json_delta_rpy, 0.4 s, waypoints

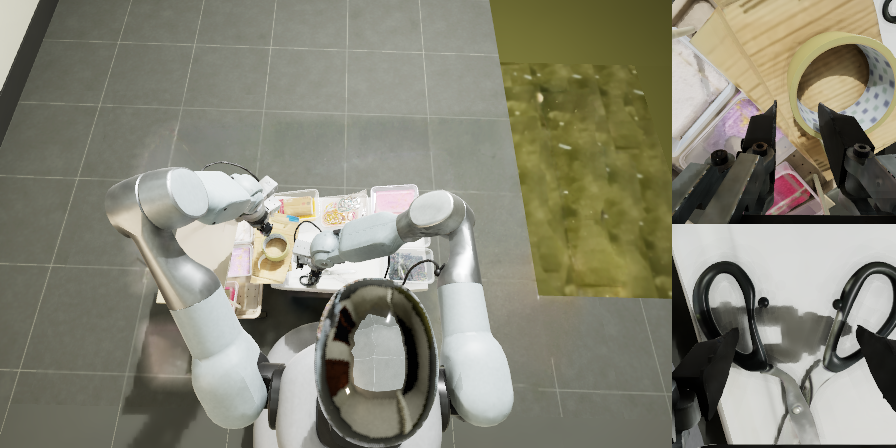R 348 120 13, 3 17 -98, 98 -20 0, 72. L 428 276 165, 0 0 -100, -64 -77 0, 26. Camera 43 46 1288, 35 0 -94, 3 -100 1

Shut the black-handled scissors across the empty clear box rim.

{"right": {"position": {"x": -0.5, "y": 0.0, "z": -0.5}, "rotation": {"roll": 0.1, "pitch": 0.0, "yaw": 0.0}}, "left": {"position": {"x": -0.8, "y": 1.5, "z": 17.4}, "rotation": {"roll": 0.2, "pitch": 0.1, "yaw": 0.0}}}
